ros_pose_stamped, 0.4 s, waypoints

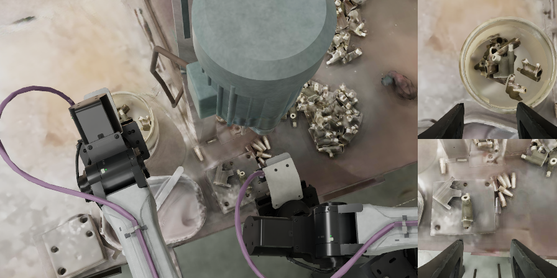R 244 -41 125, 59 -13 -80, -21 -98 0, 39. L 471 151 173, 50 -8 -86, -18 -98 -1, 43. Camera 161 153 1026, 25 -16 -96, -55 -83 0
right_pose: {position: {x: 0.2441, y: -0.0407, z: 0.1254}, orientation: {x: 0.942, y: -0.099, z: 0.318, w: 0.036}}
right_gripper: {position: 0.0391}
left_pose: {position: {x: 0.4708, y: 0.1507, z: 0.1729}, orientation: {x: 0.961, y: -0.086, z: 0.263, w: 0.020}}
left_gripper: {position: 0.0428}

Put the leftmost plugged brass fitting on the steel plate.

finished: true
